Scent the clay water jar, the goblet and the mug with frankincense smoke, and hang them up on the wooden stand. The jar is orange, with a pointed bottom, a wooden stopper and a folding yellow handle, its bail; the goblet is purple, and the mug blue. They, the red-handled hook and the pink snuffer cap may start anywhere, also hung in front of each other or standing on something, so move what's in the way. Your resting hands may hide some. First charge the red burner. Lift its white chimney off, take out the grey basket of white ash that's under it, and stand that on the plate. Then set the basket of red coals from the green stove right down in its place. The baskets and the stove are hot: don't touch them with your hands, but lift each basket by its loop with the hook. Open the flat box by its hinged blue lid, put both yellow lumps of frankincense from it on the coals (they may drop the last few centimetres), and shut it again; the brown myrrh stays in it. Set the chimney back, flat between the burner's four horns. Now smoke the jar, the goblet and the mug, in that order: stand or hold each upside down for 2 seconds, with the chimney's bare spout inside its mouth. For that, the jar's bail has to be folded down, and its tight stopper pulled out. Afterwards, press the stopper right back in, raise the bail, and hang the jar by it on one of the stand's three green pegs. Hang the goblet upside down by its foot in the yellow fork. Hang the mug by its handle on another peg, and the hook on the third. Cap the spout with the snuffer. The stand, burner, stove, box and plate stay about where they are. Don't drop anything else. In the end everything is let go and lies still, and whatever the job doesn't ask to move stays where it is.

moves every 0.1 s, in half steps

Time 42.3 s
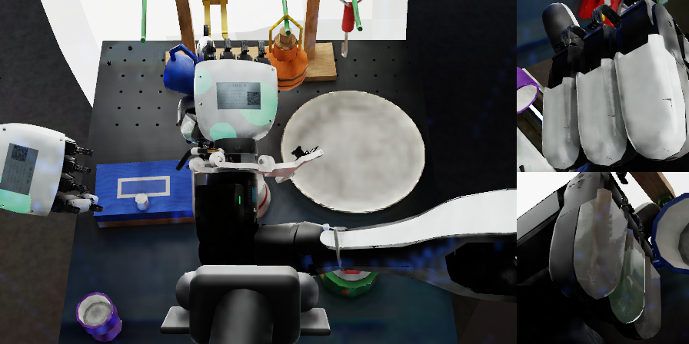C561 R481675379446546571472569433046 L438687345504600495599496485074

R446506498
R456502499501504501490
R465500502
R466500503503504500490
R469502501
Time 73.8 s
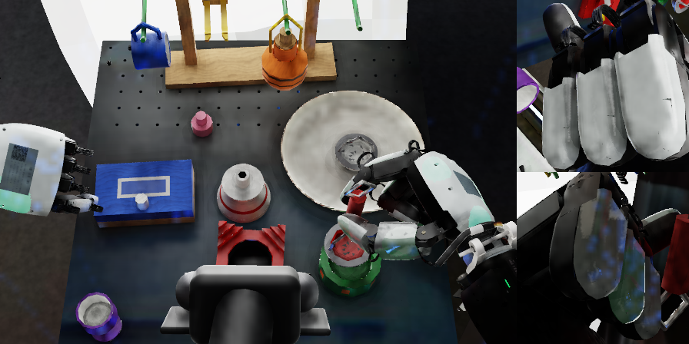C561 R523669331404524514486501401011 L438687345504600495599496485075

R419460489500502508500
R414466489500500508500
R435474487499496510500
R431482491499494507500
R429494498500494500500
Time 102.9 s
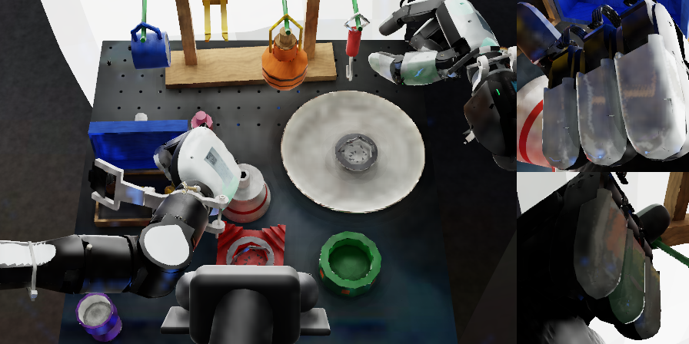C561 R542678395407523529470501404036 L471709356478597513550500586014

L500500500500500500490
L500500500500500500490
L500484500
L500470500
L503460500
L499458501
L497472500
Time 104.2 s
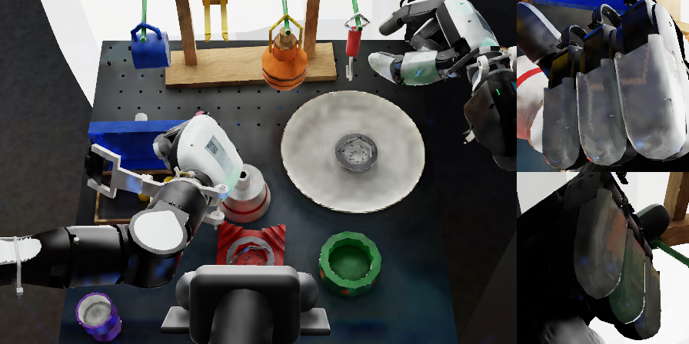C561 R542678395407523529470501404036 L473700355478597513555501584014

L519440480500530497490
L524436476500532497490
L535448467500534494490
L545460463500534494490
L550476457500536497490
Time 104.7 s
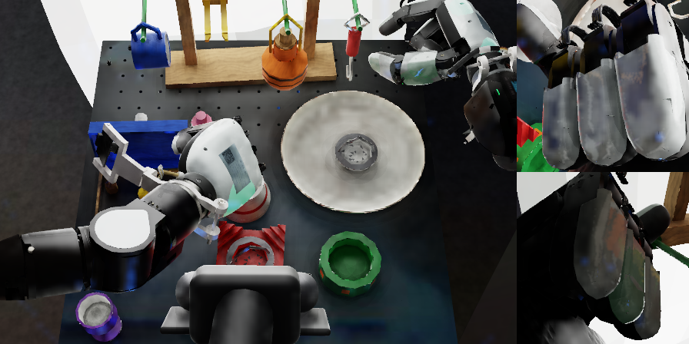C561 R542678395407523529470501404036 L481688349483597520576500564014

L556484454497536497490
L554492450497538500490
L554494450497536500490
L532498467499522499490
L529498470499520499490
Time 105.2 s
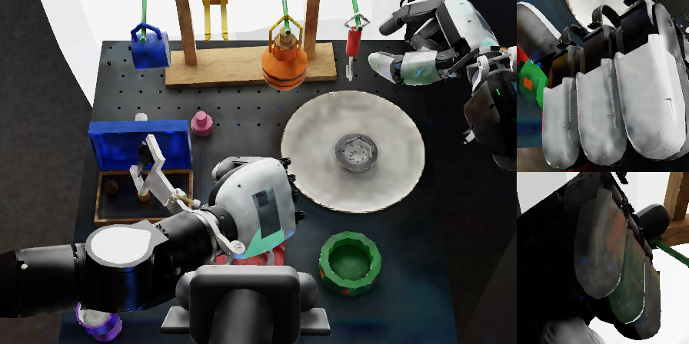C561 R542678395407523529470501404036 L492687339489597522591501542014

L525498471501522501490
L528500468499520499490
L524504470500518497490
L517506477501516499490
L512506481501514501490
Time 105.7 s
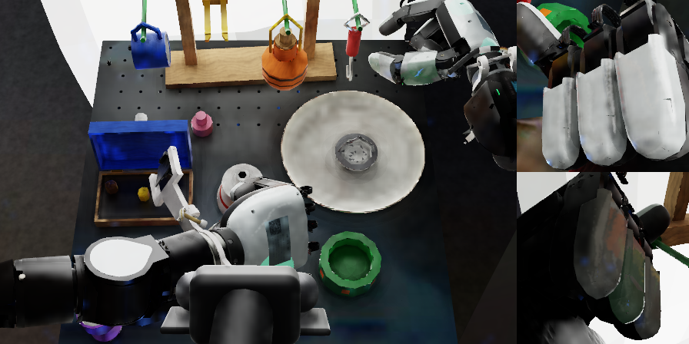C561 R542678395407523529470501404036 L497687333493597525596500527014

L507504490500508500490
L503510494
L501514499
L499514501
L500516503
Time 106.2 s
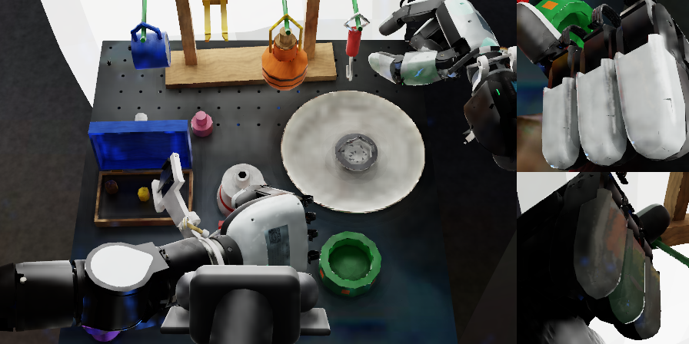C561 R542678395407523529470501404036 L498689332494597524597500526014

L500516503
L501508501
hold
L501502501501500501517
L503502500500500500517
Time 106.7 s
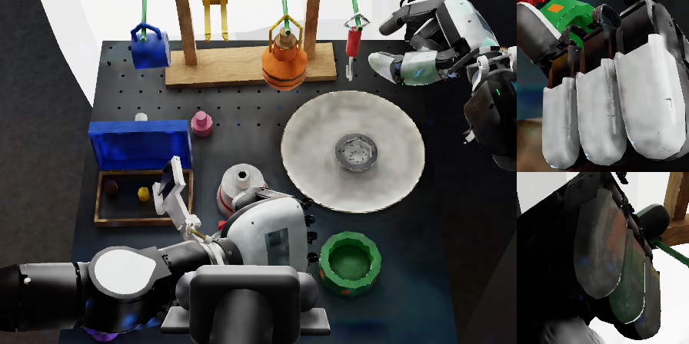C561 R542678395407523529470501404036 L498691332493597525597500526015

L503500500500500500513
L500500500500500500508
L500500500500500500506
L501500501500500500505
L501500501500500500505
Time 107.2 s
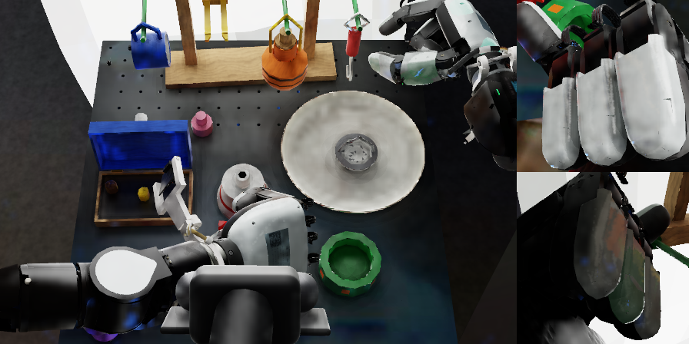C561 R542678395407523529470501404036 L498691332493597525597500526020

L500502500500500500505
L500502500500500500505
L501500501500502500505
L500500500500500500505
L500500500
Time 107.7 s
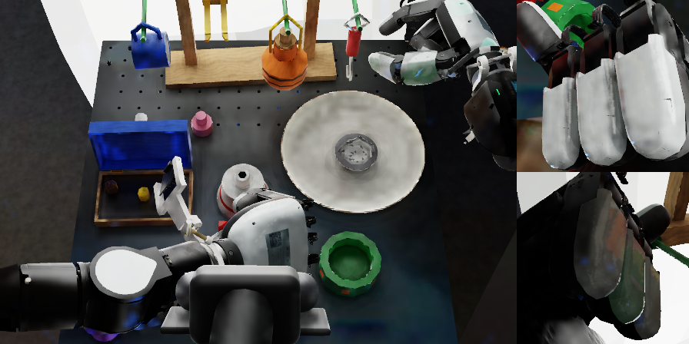C561 R542678395407523529470501404036 L498691332493597525597500526020

hold
hold
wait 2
L503480494
L504462490
L505448483
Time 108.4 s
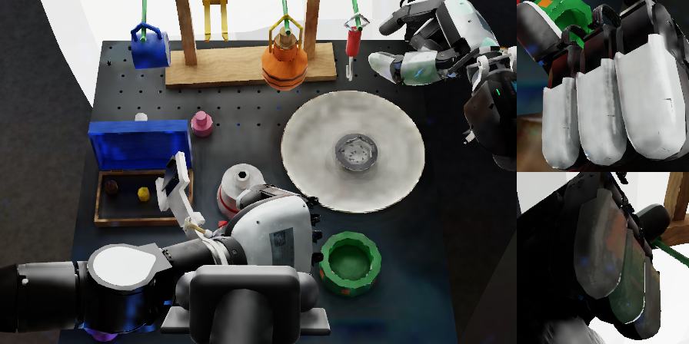C561 R542678395407523529470501404036 L499686331493596527597501524021

L500448486494496497500
L476474513493484496500
L458500540494474494500
L454510547499476499500
L447514549503478503500
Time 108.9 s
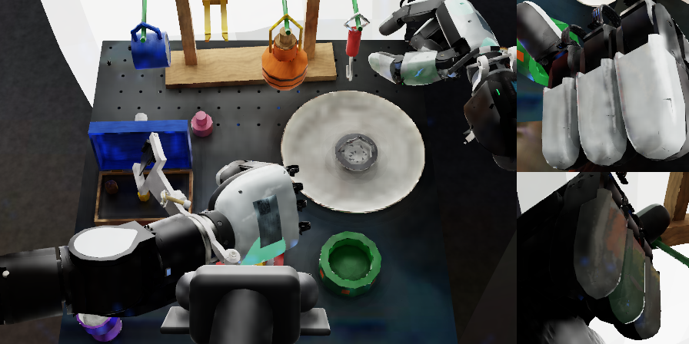C561 R542678395407523529470501404036 L493682336493597522593499537021

L446518545501476501500
L441520546504476504500
L436522546506476506500
L433526541506476506500
L433524538506476506500
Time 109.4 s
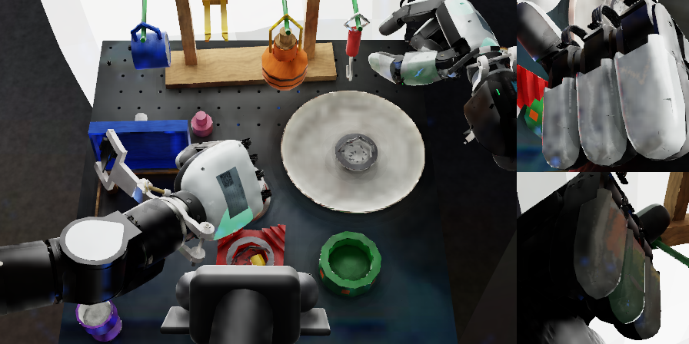C561 R542678395407523529470501404036 L481688345488597521584499555021

L437524536504478507500
L445522531501482504500
L454522525500484503500
L462518522501486501500
L472512517501490501500
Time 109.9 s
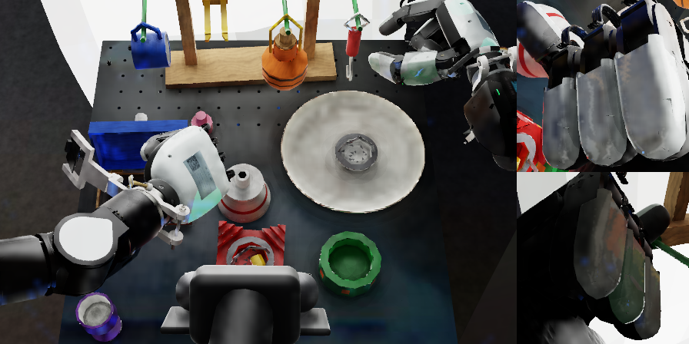C561 R542678395407523529470501404036 L470693350484597519575500566021

L479510513503494503500
L485512510
L485514510500496503500
L486512509
L490512507500496500500
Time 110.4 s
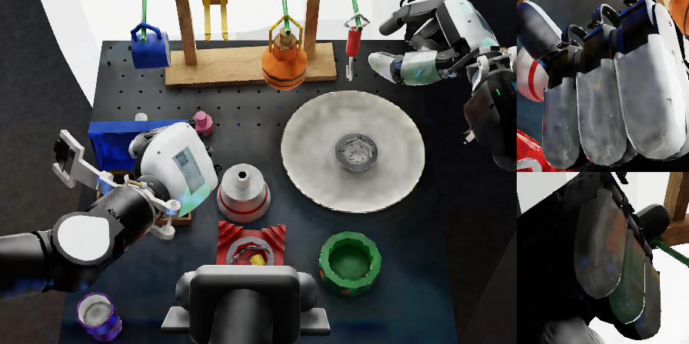C561 R542678395407523529470501404036 L466696353482597519572500569021

L490512507
L490510507499498501500
L493506504
L497504503
hold
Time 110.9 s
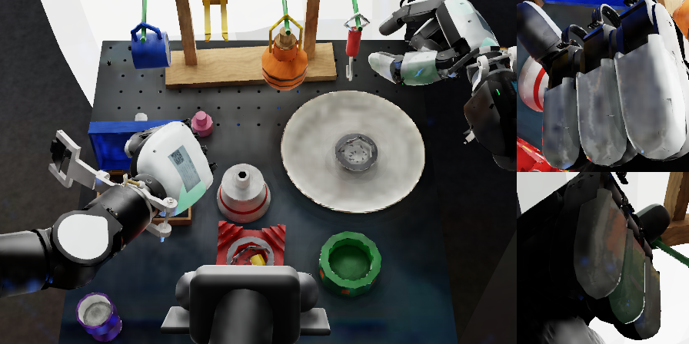C561 R542678395407523529470501404036 L465697354482597518571500570021

hold
L496524504
L492546509
L487550510
L490540510
L494534509
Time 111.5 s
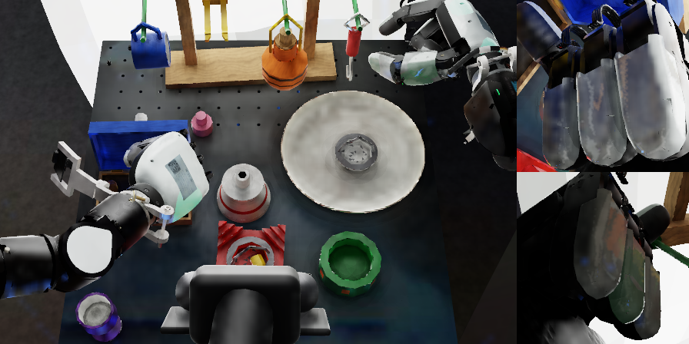C561 R542678395407523529470501404036 L463706355482597517571500571021

L496534507
L497522506
L500508503
L501500501503500500477
L500500500501500501477
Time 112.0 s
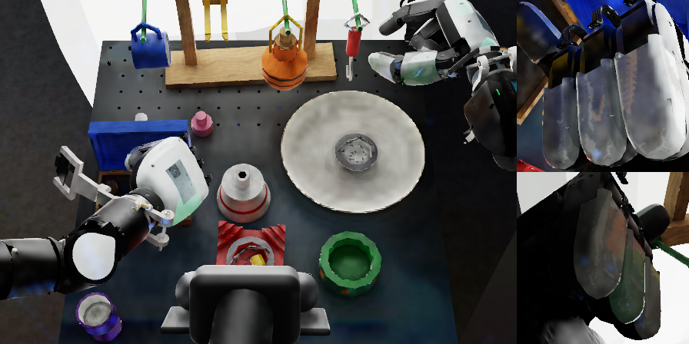C561 R542678395407523529470501404036 L462709356482597518571500570015

L500502500500500500486
L501502499500500500490
L500500500500500500490
L501502499500500500490
L501486499
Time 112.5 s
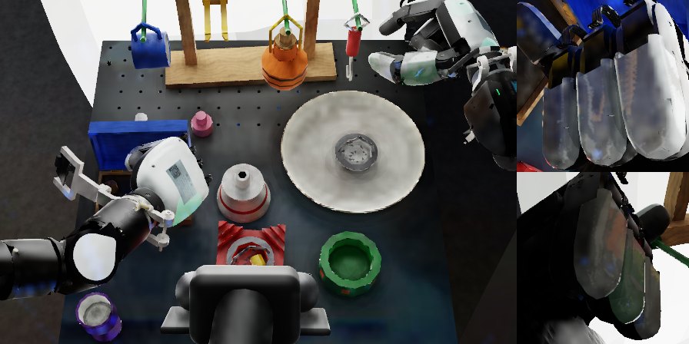C561 R542678395407523529470501404036 L462709356481596519571500570014

L499470499
L501460499
L496456501
L496474501
L499490499
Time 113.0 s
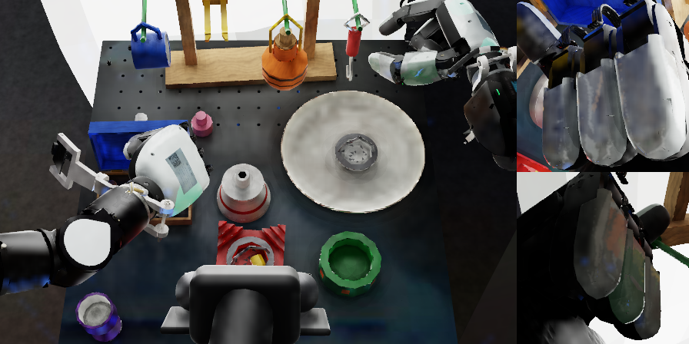C561 R542678395407523529470501404036 L463702356481596519571500570014

hold
hold
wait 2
L517482483500508500490
L536466468499516499490
L553460457497522497490
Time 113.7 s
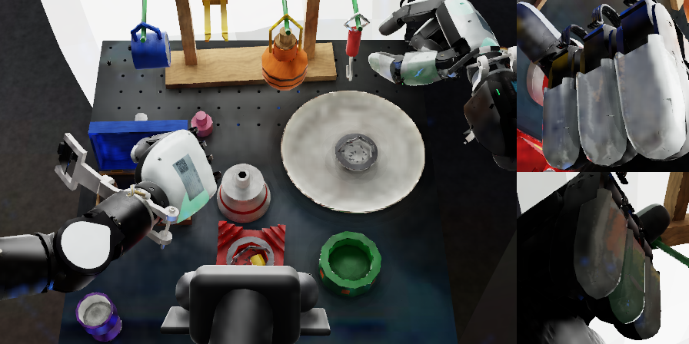C561 R542678395407523529470501404036 L467698352482596520576501565014

L554462455500522497490
L554464455500522497490
L556466457500524497490
L562470457497524497490
L562472457499524499490
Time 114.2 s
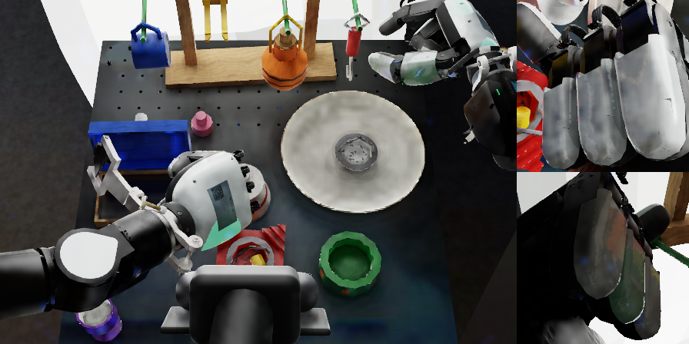C561 R542678395407523529470501404036 L480690343486596524588501548014

L566478455496524496490
L566482458497526497490
L562486462497522497490
L548492471496514496490
L539498477497512497490
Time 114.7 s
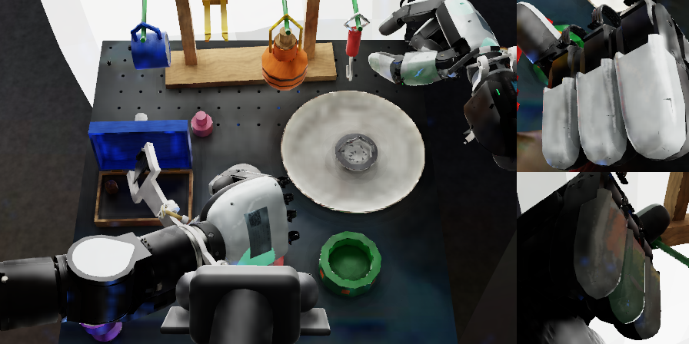C561 R542678395407523529470501404036 L492687335491596525594500533014

L534502482499512499490
L534504482499512499490
L529504484499510499490
L520502491500508500490
L510506496
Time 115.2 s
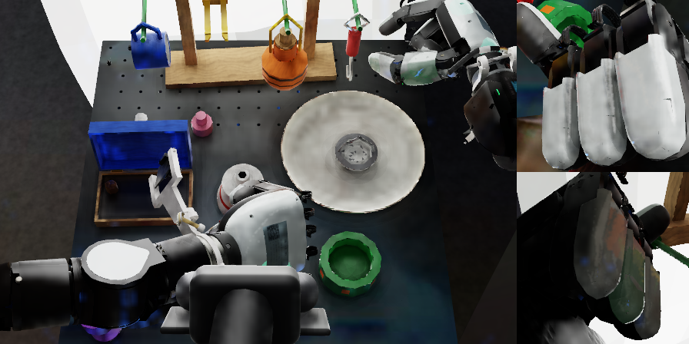C561 R542678395407523529470501404036 L497687332493597525597500526014

L506514497
L503516500
L500516503
L500516503
L500510503
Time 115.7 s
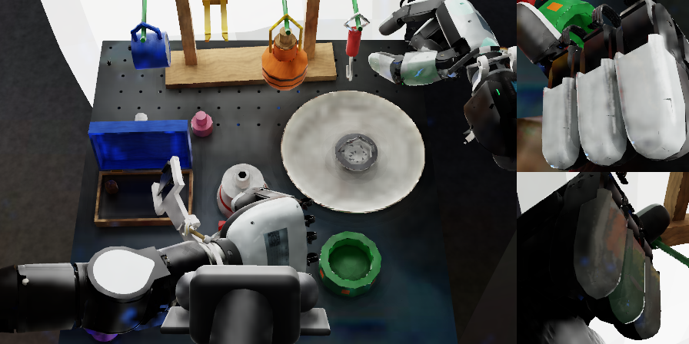C561 R542678395407523529470501404036 L497690332494597524597500526014

L503504503
L501502501500500500517
L501502501500500500517
L500502503500500500513
L500502503500500500508
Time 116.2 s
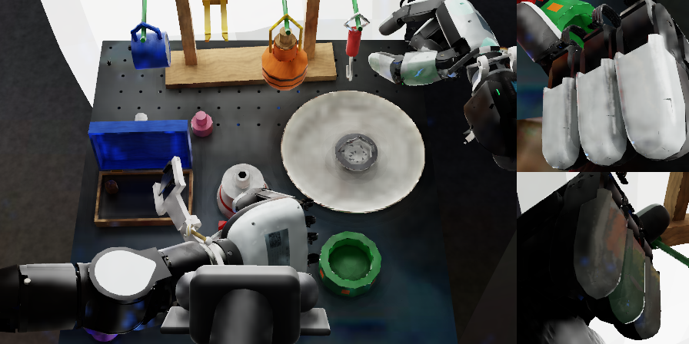C561 R542678395407523529470501404036 L498691332494597525597500525019

L501502501500500500506
L500502500501500501505
L500502500501500501505
L500502500500500500505
L503500500500502500505
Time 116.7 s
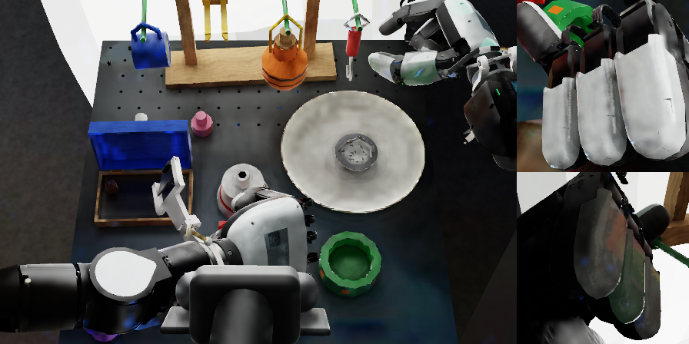C561 R542678395407523529470501404036 L497691332493597525597500526020

L501500501500502500505
L500500500500500500505
hold
hold
hold
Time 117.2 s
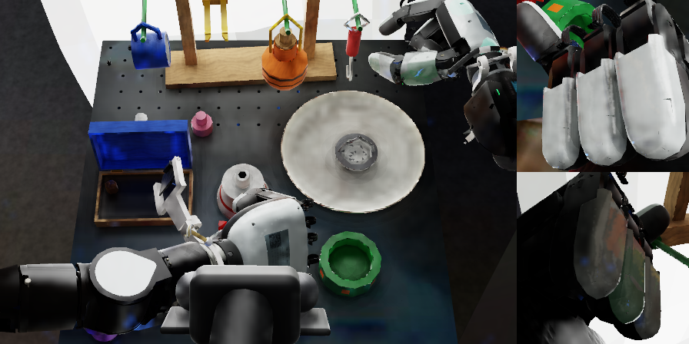C561 R542678395407523529470501404036 L498691332493597525597500525021

hold
R498498476500496492500 L501480496
R496496452500492480500 L504458490
R493490432500490477516 L504452487496498496500
R493482427500490480516 L497458494493494493500
R495482434500490483513 L490468502494492494500
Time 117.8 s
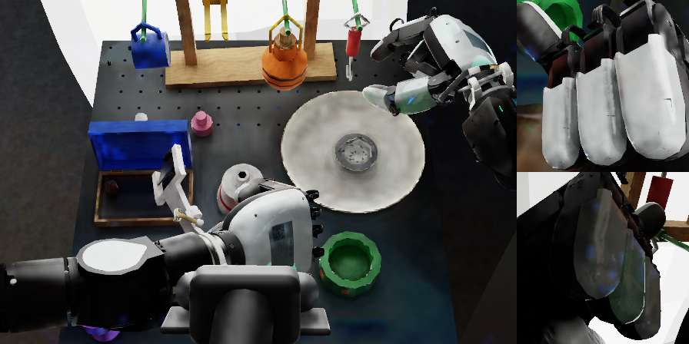C561 R539679382411540521479505402044 L498682331494596526597499525021

R485486438500488486527 L478482529496490490496
R474492441501486484525 L468494553496488485500
R464494440501484484520 L456498571497484483500
R454504453497482486520 L446502576497486486494
R447514465496482487516 L447502574498492487494
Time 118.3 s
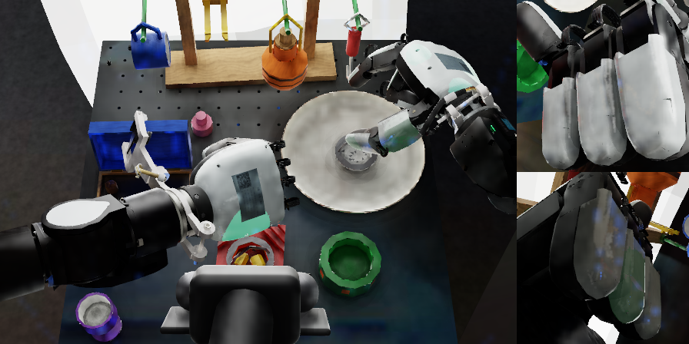C561 R532679370416553509493507400067 L492680343504597522594488533019

R442520471496482487513 L447504572496494485500
R454514481497486494509 L463504547497496489500
R447516482496486496507 L458504546497500492494
R447526485497484489505 L454504547494502489494
R433530483494480489505 L439504563497504492500
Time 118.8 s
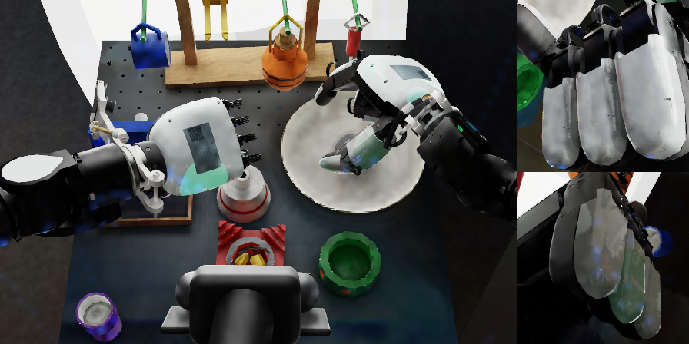C561 R522685365422562498506505400073 L483682354516597516592479534011

R447520485496486496505 L451504547
R450518488496486496505 L451502542497504494500
R452524487498484490500 L450504538493508490500
R445526485497482489500 L434506551491508489500
R453518485497486494500 L453506538494504494500
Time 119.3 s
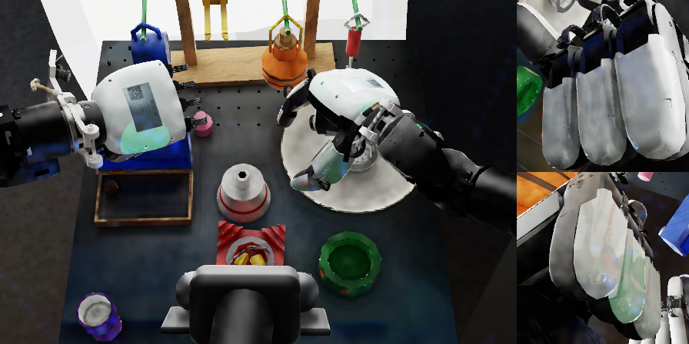C561 R511691362428569487519501402073 L469682365523597510591475533011

R457512487499490499500 L455504532494506494500
R464516491501490496500 L454504530490512490500
R464518491500490494500 L436504543489512489500
R473512491497492497500 L454504533494506494500
R483504495 L458506532496506496500
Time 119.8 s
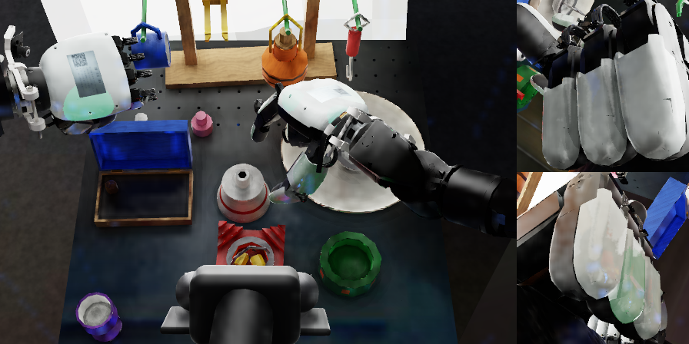C561 R505694359432571481526499403074 L457682372530595502591471529011

R494500500 L461506532491512492500
R499498504 L455508537493508493500
L460522547497504494500
L472538549498506493500
L491534536499504496500
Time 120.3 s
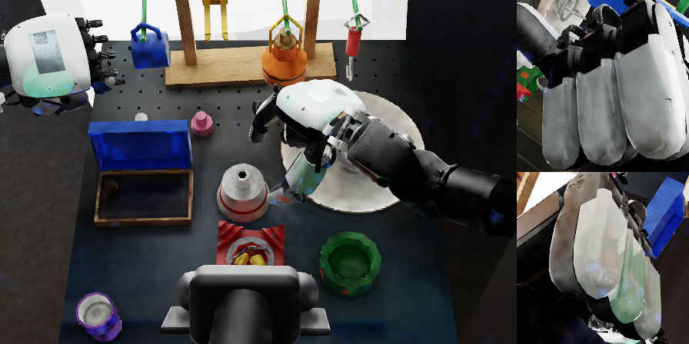C561 R504694359432571481526499403074 L446686382535594497591467527011

L517546517
L534560502
L531562488
L527550478
L519514460
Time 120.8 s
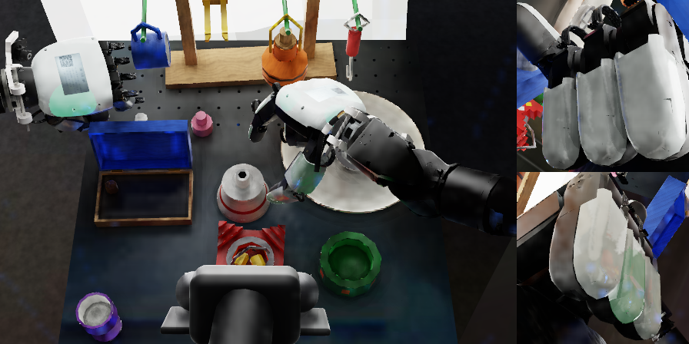C561 R504694359432570481526499403074 L451697381536593497591466525011

L508486443
L500472431
L496474427
L496486427
L499498426
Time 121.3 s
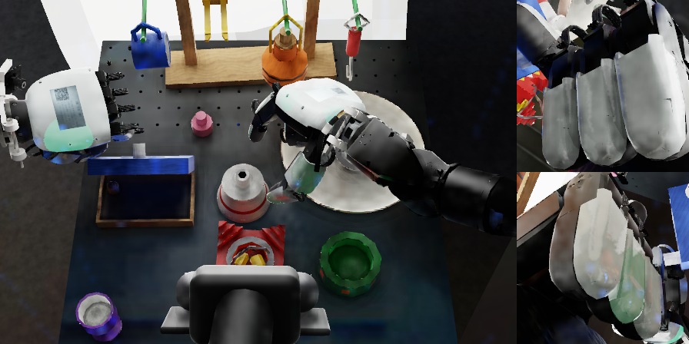C561 R504694359432570481526499403074 L452694366536593497591466525011

L503512428
L507522429
L509534436
L508542443
L505544460
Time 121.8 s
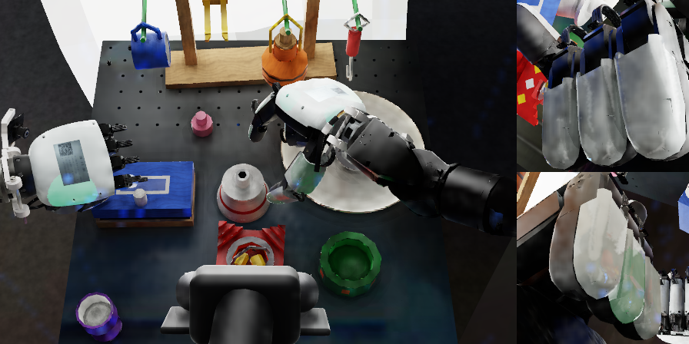C561 R504694359432571481526499403074 L454701353536593497591466525011

L504542473
L504526487
L504520490
L501500493
L497486494
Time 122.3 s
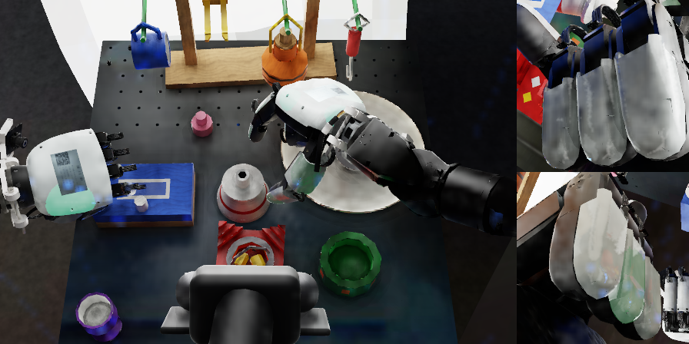C561 R504694359432571481526499403074 L453702351537593497590465526011

L494476494
L494478497
L492476503
L494478503
L496478501
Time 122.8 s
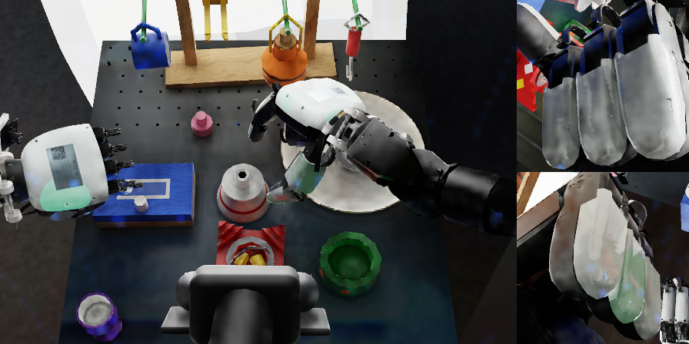C561 R504694359432571481526499403074 L453698350536593495590466525010

L496480501
L496482501
L496482501
L496484501
L497490500
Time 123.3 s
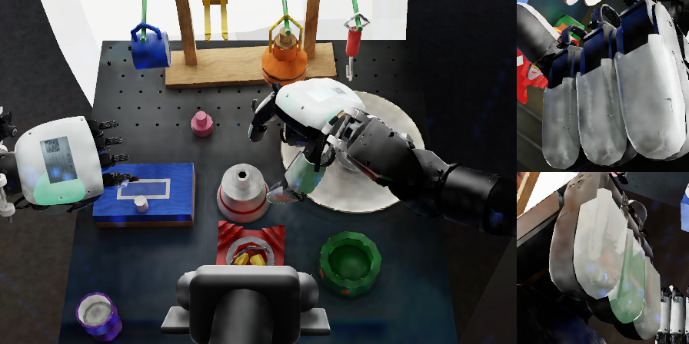C561 R504694359432571481526499403074 L452694350536593495590466525010

L499494501
hold
hold
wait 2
R484518496
R469534492
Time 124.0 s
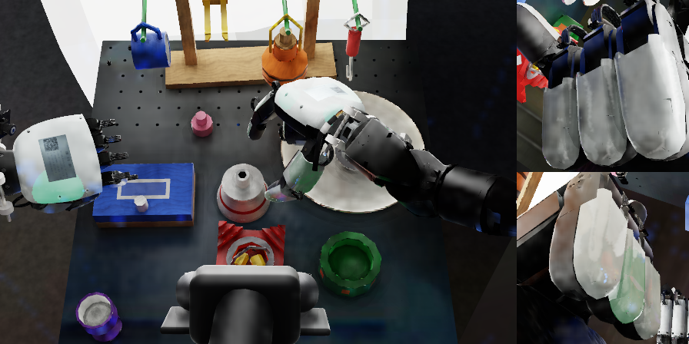C561 R503695360431570483525500403074 L452694351536593496591466525010

R463540486501500499500
R462538482
R466530486
R472528489
R483518492
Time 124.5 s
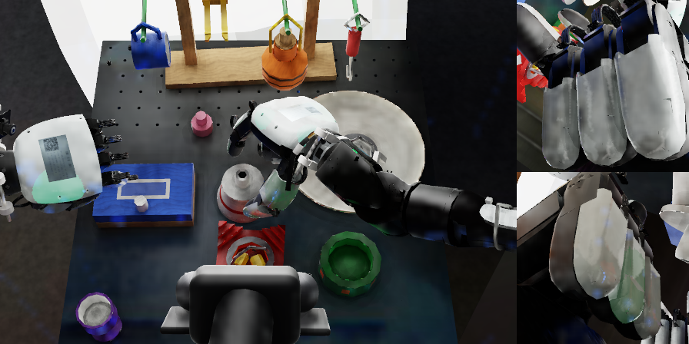C561 R496702358432571483525501403074 L452694351536593496591466525010

R491510494
R497504497499500501466
R500502500499500501466
R501502499500500500475
R501502499500500500492
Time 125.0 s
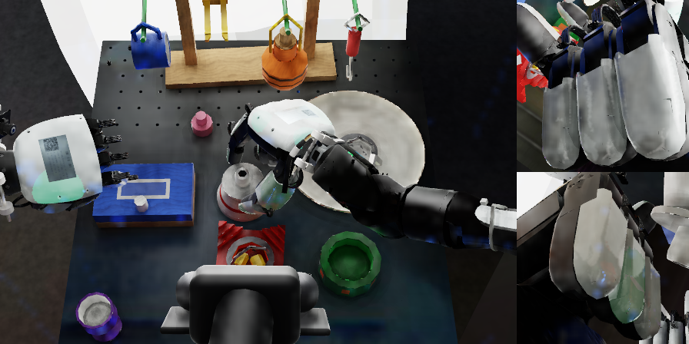C561 R495702358431570482525501403054 L452694351536593496591466525010

R501502499500500500492
R501504499500500500492
R501484499
R501468499
R503454500
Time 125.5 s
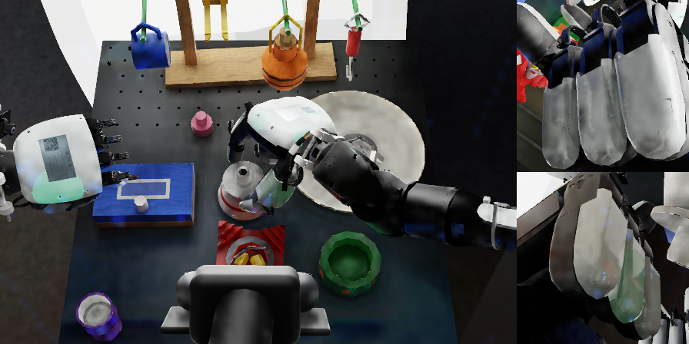C561 R496700357432571482526500403054 L452694351536593496591466525010

R500448500
R501464501
R503482503
R503496500
hold
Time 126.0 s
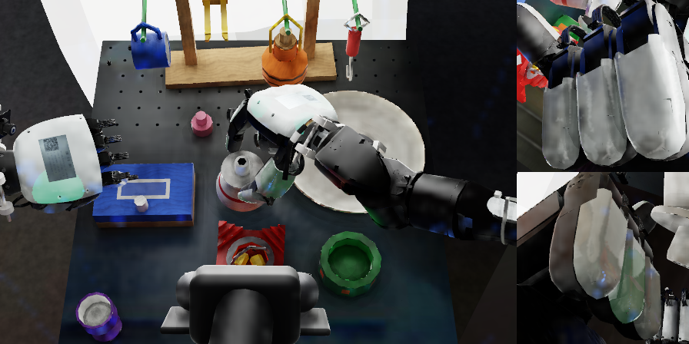C561 R496695358431571483525501403054 L452694351536593496591466525010

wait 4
R508470491503500500490
R514440480506500500490
R512414453504500504490
R510406435504502507490
R507434424499502507490
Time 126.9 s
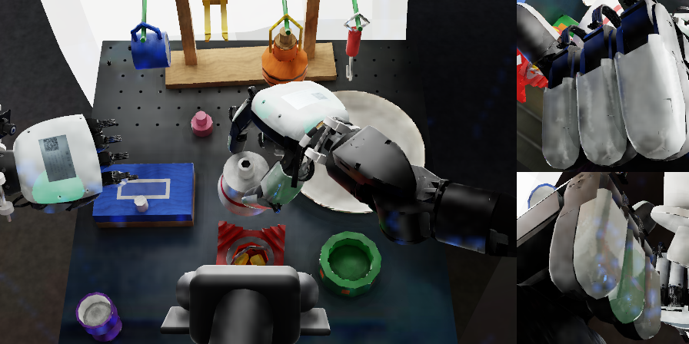C561 R497680348431571484526504404054 L452694351536593496591466525010

R506460422496502504490
R507480429
R505488452
R505500460497502497490
R506510465
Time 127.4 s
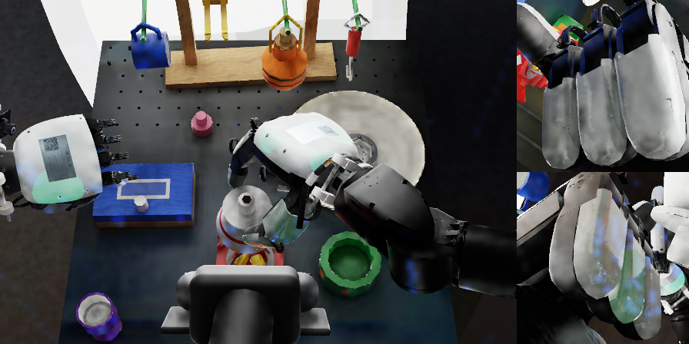C561 R498677335430570483525502403054 L452694351536593496591466525010

R508514466
R504514467499498496490
R504510482
R503512494
R503516500
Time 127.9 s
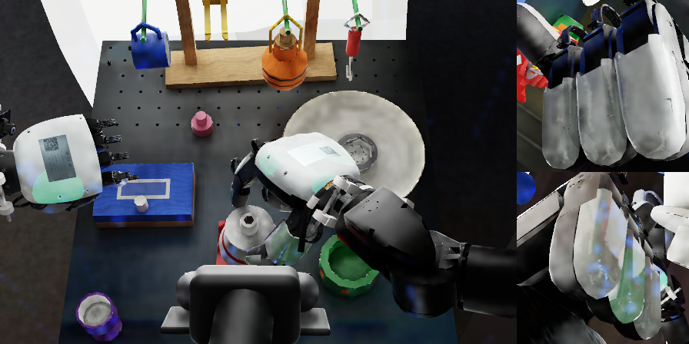C561 R498679330432571482526501403054 L452694351536593496591466525010

R503520500
R501520499
R500520500
R499520499
R499514499
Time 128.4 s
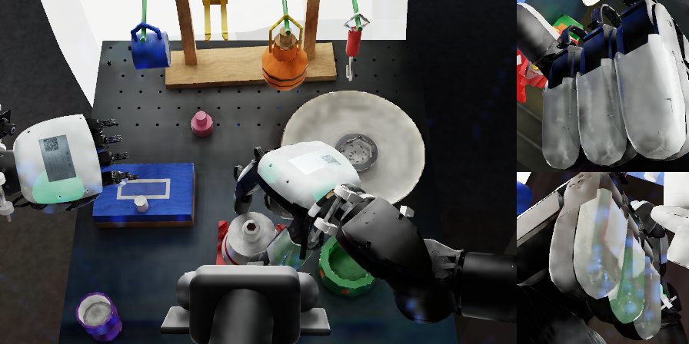C561 R499683329432571482526500403054 L452694351536593496591466525010

R499508499
R497504500
hold
hold
R497506500497500506490
R494512500496500510490
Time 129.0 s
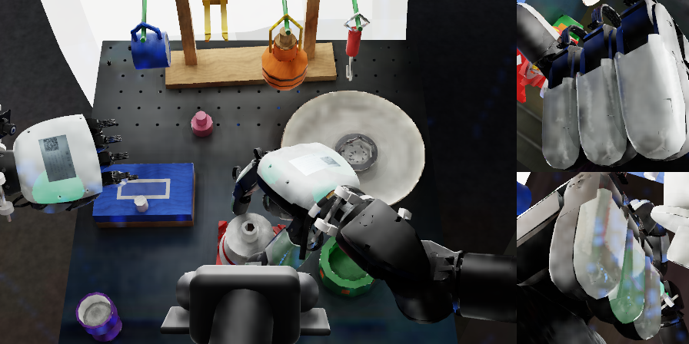C561 R498683329429568482525500403054 L452694351536593496591466525010

R499520499
R501524499
R499516499
R499516499
R499516499
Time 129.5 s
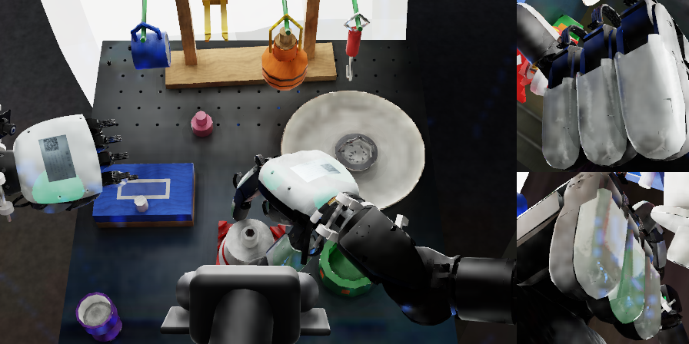C561 R498687329429568481526500403054 L452694351536593496591466525010

R500516500
R500516500
R499516501
R499516499
R499510499
